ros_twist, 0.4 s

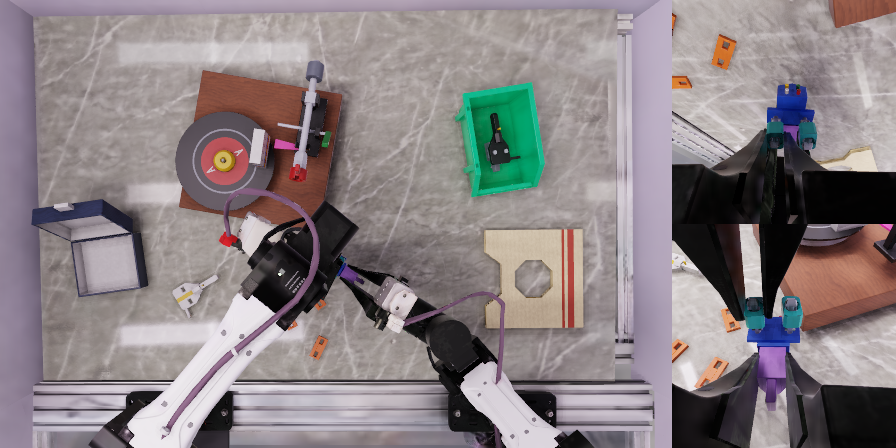R 270 -18 97, 51 85 -13, 86 -51 -2, 20. L 279 23 130, -2 -2 -100, 89 -46 -1, 13. Camera 359 1 856, 0 1 -100, 0 -100 -1

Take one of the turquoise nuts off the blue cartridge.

right_twist: {linear: {x: -0.001, y: 0.001, z: 0.000}, angular: {x: 0.00, y: 0.00, z: 0.00}}
right_gripper: {position: 0.000}
left_twist: {linear: {x: 0.000, y: -0.004, z: 0.001}, angular: {x: -0.06, y: -0.08, z: -0.69}}
left_gripper: {position: 0.000}
